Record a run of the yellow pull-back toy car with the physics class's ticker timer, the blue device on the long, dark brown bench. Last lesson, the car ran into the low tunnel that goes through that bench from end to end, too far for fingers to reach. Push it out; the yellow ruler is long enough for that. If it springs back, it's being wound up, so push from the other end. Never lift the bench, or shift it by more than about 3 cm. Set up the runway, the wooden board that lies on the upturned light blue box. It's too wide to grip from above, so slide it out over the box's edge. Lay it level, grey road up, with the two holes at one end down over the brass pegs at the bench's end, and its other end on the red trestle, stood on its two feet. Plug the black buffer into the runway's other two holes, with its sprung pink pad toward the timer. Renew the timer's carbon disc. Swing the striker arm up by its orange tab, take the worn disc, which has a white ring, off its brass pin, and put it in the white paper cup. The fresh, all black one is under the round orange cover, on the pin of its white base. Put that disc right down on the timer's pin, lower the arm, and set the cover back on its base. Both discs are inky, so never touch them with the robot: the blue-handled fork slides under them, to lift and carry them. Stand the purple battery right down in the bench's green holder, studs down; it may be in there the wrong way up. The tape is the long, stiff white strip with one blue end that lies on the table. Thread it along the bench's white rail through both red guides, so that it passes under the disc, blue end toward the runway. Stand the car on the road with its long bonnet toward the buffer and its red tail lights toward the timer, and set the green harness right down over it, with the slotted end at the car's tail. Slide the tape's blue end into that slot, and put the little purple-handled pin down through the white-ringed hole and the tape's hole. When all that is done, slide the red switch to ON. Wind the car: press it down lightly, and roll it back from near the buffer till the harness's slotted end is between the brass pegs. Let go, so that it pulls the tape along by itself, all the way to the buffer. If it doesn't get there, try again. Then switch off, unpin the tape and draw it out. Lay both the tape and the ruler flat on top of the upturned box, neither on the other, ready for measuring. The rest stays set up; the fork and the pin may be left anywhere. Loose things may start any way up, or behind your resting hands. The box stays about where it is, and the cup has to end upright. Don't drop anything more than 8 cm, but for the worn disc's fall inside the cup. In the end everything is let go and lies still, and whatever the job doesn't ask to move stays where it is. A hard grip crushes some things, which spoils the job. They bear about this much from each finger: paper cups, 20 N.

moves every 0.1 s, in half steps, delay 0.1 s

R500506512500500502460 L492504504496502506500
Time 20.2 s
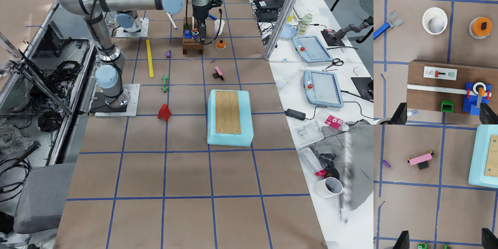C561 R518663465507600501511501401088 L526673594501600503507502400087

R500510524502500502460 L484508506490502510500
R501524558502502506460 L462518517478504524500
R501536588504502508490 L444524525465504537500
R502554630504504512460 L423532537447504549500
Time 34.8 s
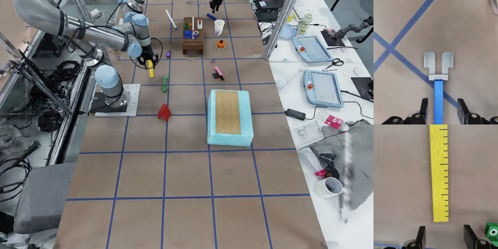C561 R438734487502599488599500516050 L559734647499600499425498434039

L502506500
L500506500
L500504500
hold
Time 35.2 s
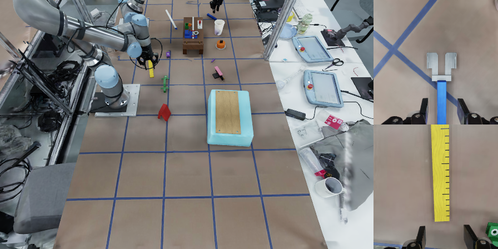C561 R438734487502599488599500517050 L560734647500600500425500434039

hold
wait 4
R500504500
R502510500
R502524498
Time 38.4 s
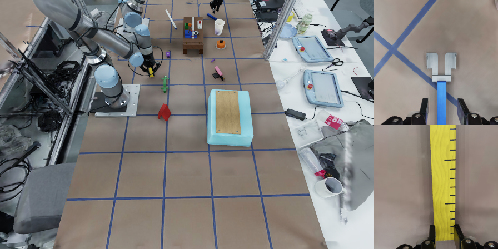C561 R439747485501599488599501516025 L560734647500600500425500434039

R541430443500502498490
R567422411500506498490
R586418383498508498490
R610426360498510500490
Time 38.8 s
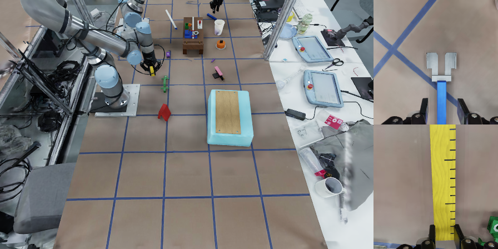C561 R443740479501599488599500515025 L560734647500600500425500434039

R626434348496510500490
R642450346496512500490
R656464348496512500490
R668482354496514500490
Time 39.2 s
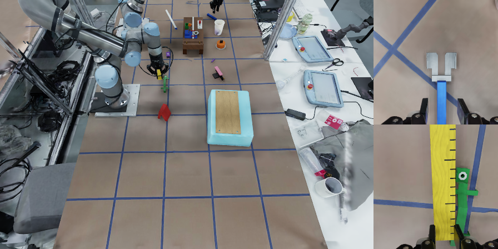C561 R458732462501599487599500511025 L560734647500600500425500434039

R678496361496514500490
R686516377496514500490
R692532393496514500490
R685546419496514500490
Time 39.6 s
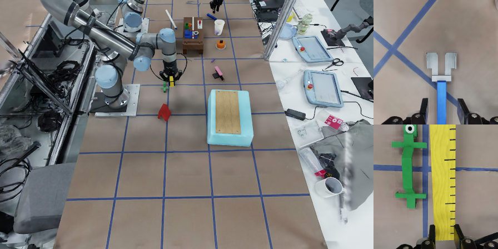C561 R479730446500599485600501505025 L560734647500600500425500434039

R677558441496514498490
R649558462496512498490
R624554478496510498490
R584540487498506500490
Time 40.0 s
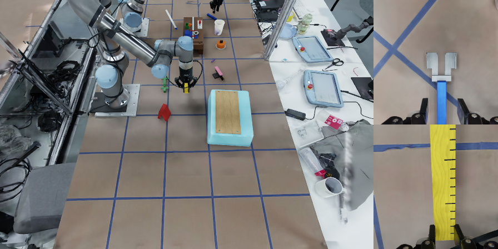C561 R500736438500599484600500500025 L560734647500600500425500434039

R552528493
R528516498
R514508500
R506504500
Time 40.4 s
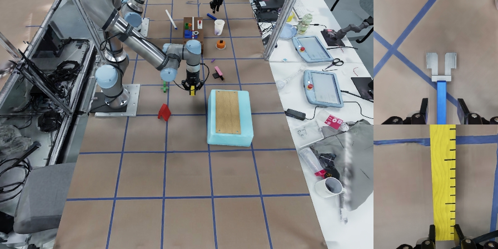C561 R508740437499599483600500498025 L560734647500600500425500434039

R504502500
hold
hold
hold
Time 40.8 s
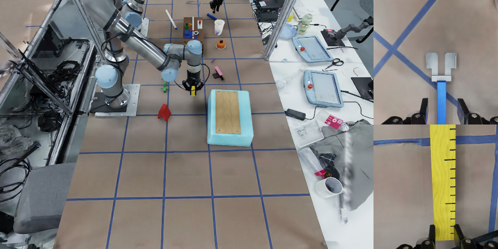C561 R509740437499599483600500498025 L560734647500600500425500434039

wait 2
R498500508
R498502516
R499504536
R501504554
R501506580
R501508600
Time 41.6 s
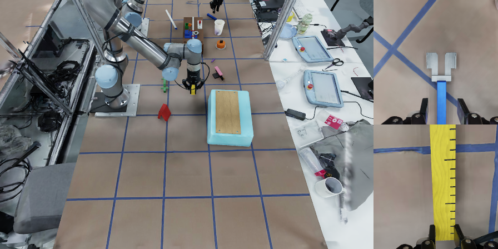C561 R509740441499599483600500498025 L560734647500600500425500434039

R502508612
R502508620
R502508620
R502506618
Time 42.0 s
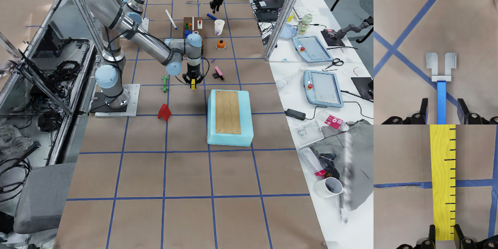C561 R509741453499599483600500498025 L560734647500600500425500434039

R502504612
R502502608
R502502604
R499502602
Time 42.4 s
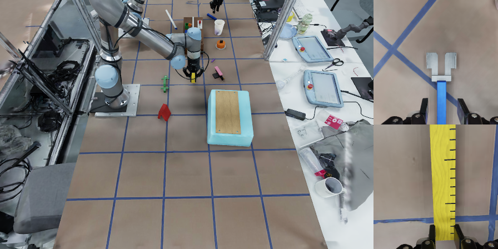C561 R510742467499599483600500498025 L560734647500600500425500434039

R499502602
R499502600
R501502600
R501502600
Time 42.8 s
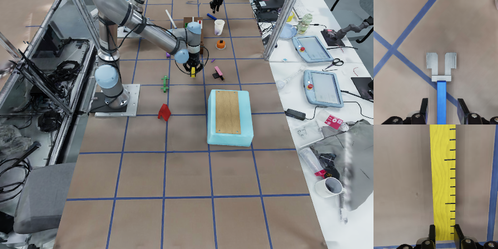C561 R510742479499599483600500498025 L560734647500600500425500434039

R501504600
R501506602
R501508600502502500490
R501510600
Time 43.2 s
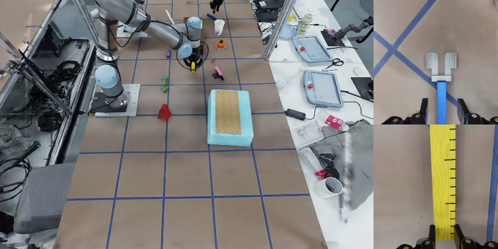C561 R510742491499599483600500498025 L560734647500600500425500434039

R499512600504502500490
R499514600
R499514596
R501514594504500500490
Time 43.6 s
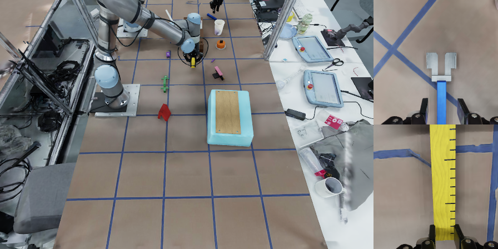C561 R510744503500599484600500497025 L560734647500600500425500434039

R501512588
R501512582
R501510574504500500490
R499510566
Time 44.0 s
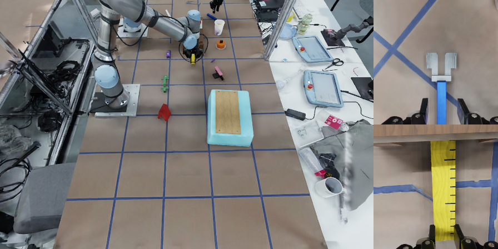C561 R511745513500599485600500497025 L560734647500600500425500434039

R499508554
R499506544
R498504530
R500502520
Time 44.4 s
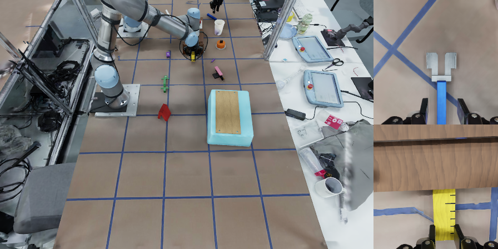C561 R511746520500599486600500497025 L560734647500600500425500434039

R500502512
R500502506
hold
hold
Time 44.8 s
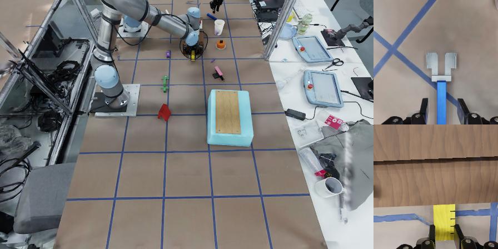C561 R511746522500599486600500497025 L560734647500600500425500434039

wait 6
R500498490
R500496478
R499492450
R499488424498500500490
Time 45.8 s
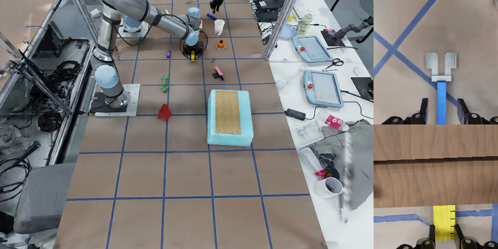C561 R510747521499599486600500497025 L560734647500600500425500434039

R498482390
R498480362494500500490
R498478340
R495478328494500500490
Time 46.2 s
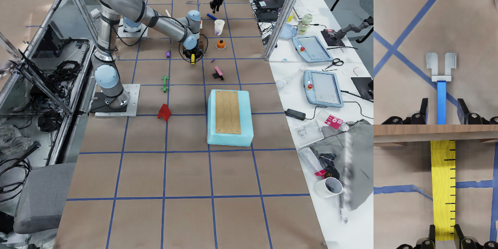C561 R510745510499599485600500497025 L560734647500600500425500434039

R495480322
R495484318
R495488316
R495492316
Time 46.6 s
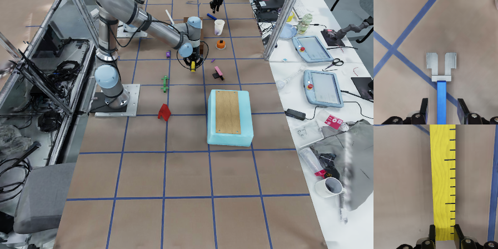C561 R510743489499599484600501497025 L560734647500600500425500434039

R493494316
R493494316
R493490316
R495488316
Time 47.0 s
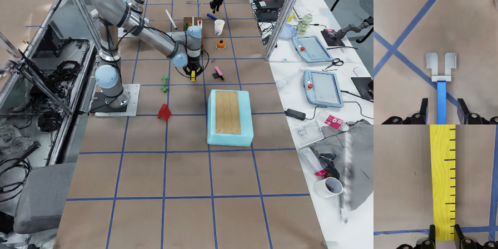C561 R509742467499599483600501497025 L560734647500600500425500434039

R501474320
R509460324
R526430334
R538406343
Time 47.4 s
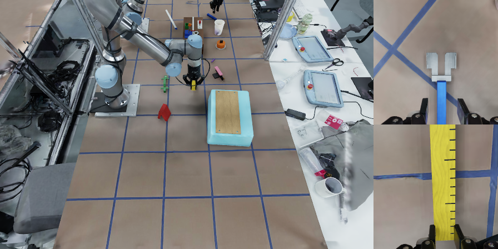C561 R510740446499599483600501497025 L560734647500600500425500434039

R558382351
R572366357500502500490
R586372353
R598380349502504500490
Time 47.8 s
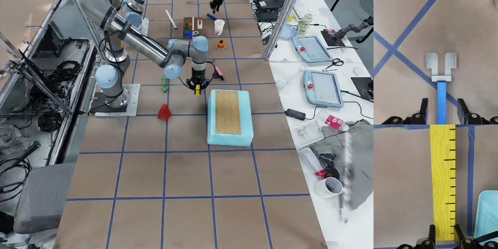C561 R516727428499599483600501497025 L560734647500600500425500434039

R608406338
R617432328
R623452320504504500490
R627466314
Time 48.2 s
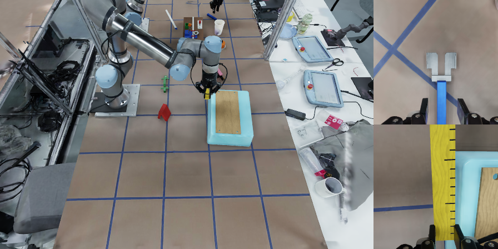C561 R529715409499599484600501496025 L560734647500600500425500434039

R629474310
R631478308504504500490
R631484308
R631490308
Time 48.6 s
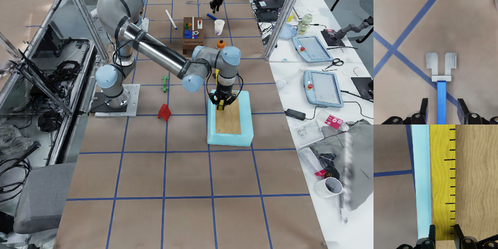C561 R545711387498599486600501494025 L560734647500600500425500434039

R629500310504504500490
R629510312
R617524328
R606536344
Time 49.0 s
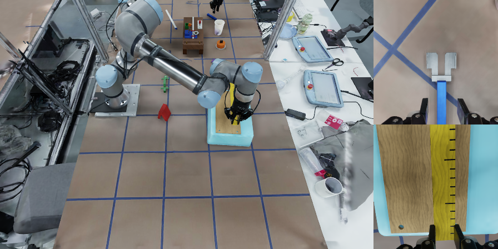C561 R561711365498599487600501493025 L560734647500600500425500434039

R580546379
R561554407502502498490
R537554441
R521552464
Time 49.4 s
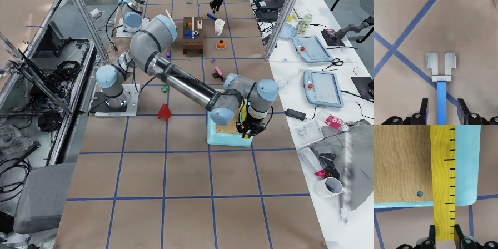C561 R571716349498599488600501492025 L560734647500600500425500434039

R512544480
R506534488
R502524494
R500518496
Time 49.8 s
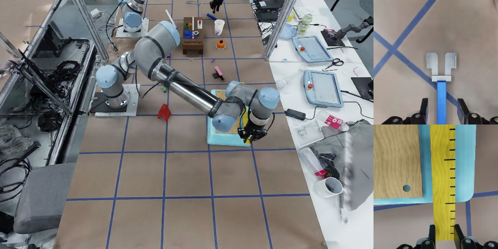C561 R574721346499599488600500492025 L560734647500600500425500434039

R498514498
R498508498
R498506498
R498504498
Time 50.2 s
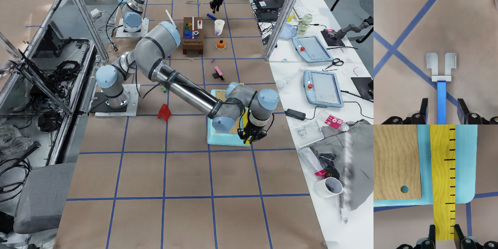C561 R574723346499599488600500492025 L560734647500600500425500434039

R498504498
hold
hold
hold
R500500498500500500514
